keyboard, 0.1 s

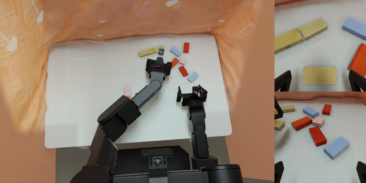R 255 1143 376, -6 37 93, 100 -1 7, 99. L 105 1145 515, 12 71 69, 98 0 -17, 79. Camera 1198, -1 95 30, 100 1 0

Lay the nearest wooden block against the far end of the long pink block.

L> f2 w2 z2
